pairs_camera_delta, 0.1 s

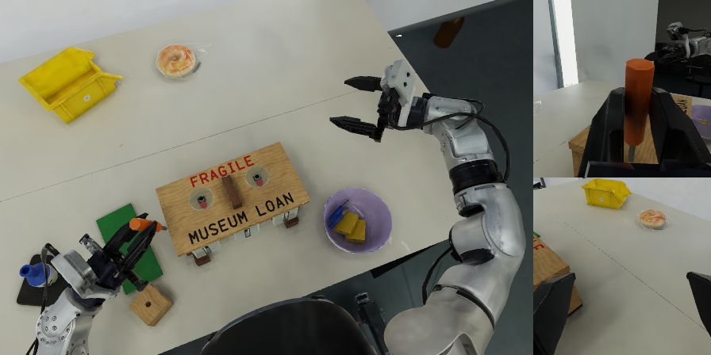R 135 -132 605, -90 -24 37, 39 -84 38, 82. L -175 68 505, 64 -77 7, 75 60 -27, 15. Camera 688, 0 -42 -91

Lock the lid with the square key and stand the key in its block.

R: position x=+3 y=-2 z=+7 rotation rx=-0.9 ry=+1.3 rz=+0.9 grip=+1 | L: position x=-26 y=+34 z=-8 rotation rx=-0.3 ry=-8.0 rz=-17.1 grip=-15
